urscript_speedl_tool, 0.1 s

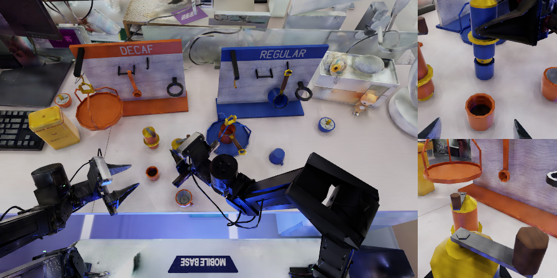R -71 618 311, -73 17 66, 67 -1 74, 36. L -199 643 236, 83 26 49, 51 -1 -86, 57. Camera 716, 2 88 48, 100 -2 0

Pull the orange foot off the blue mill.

speedl(in_tool([-0.049, -0.001, 0.005, 0.00, -0.14, -0.01]), a=5) # right
rq_move(192) # right
speedl(in_tool([0.000, 0.000, 0.000, 0.00, 0.00, 0.00]), a=5) # left
rq_move(86) # left
